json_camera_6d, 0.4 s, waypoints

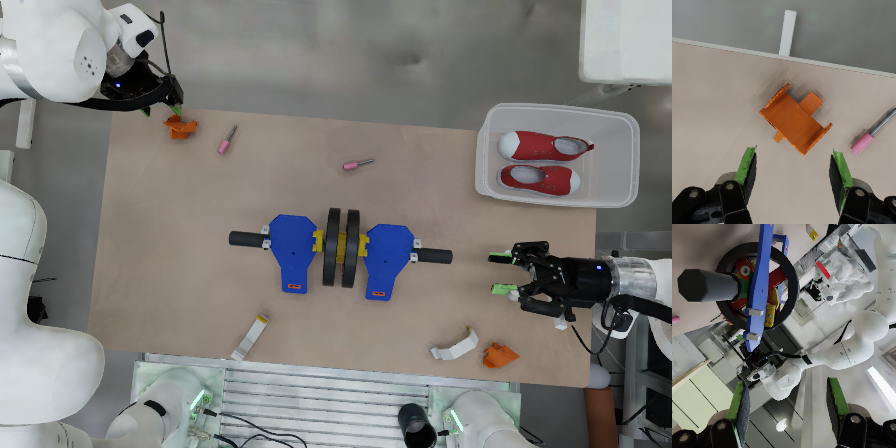R 285 88 606, -97 -5 22, -18 76 -63, 61. L -373 -245 725, 3 20 98, 100 -6 -2, 58. Camera 819, 0 -5 -100
{"right": {"position": [0.285, 0.088, 0.606], "rotation": [0.138, 0.650, 0.747, -0.185, 0.758, -0.625], "gripper": 0.061}, "left": {"position": [-0.373, -0.245, 0.725], "rotation": [-0.054, -0.978, 0.203, 0.998, -0.059, -0.020], "gripper": 0.058}}

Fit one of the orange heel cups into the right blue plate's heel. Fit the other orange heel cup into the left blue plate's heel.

{"right": {"position": [0.322, 0.135, 0.641], "rotation": [0.390, 0.376, 0.841, 0.080, 0.896, -0.438], "gripper": 0.060}, "left": {"position": [-0.382, -0.228, 0.740], "rotation": [0.032, -0.999, -0.038, 0.978, 0.039, -0.205], "gripper": 0.023}}
